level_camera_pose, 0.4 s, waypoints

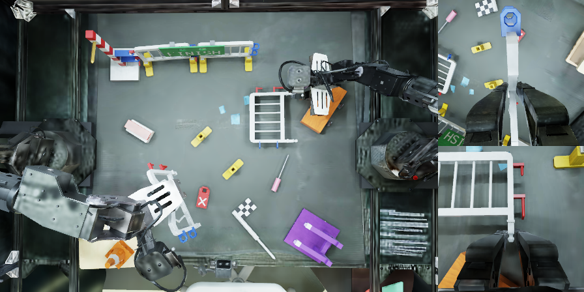R 186 809 161, -49 87 -3, 1 3 100, 8. L -117 593 -101, 28 95 -9, -84 20 -49, 8. Camera 853, -3 100 2, 100 3 0
R547702290451587497501503600008 L471648225528595491416520451008

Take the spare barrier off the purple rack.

R547703291451587498502503600000 L471648225528596491415520451000
